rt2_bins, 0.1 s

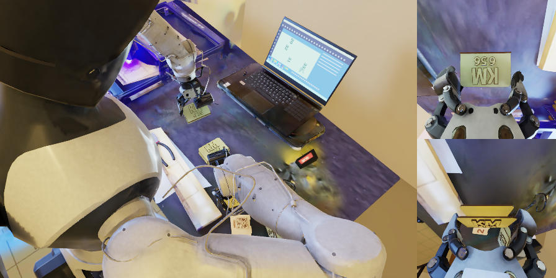R 319 -125 76, 22 19 -96, 93 -35 15, 112. L 443 250 68, 2 -27 -96, -97 21 -8, 112. Camera 6 -379 915, 37 46 -81, 78 -63 0

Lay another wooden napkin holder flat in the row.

0 134 138 127 116 134 132 48 124 120 127 114 132 132 47
